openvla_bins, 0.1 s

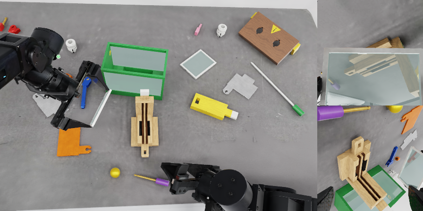R 41 138 598, -65 -23 72, -70 -18 -69, 70. L -156 3 659, 57 43 70, 40 -89 22, 100. Camera 704, 5 -46 -89

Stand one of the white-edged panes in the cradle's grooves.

128 128 128 128 128 128 157 142 136 124 117 133 112 132
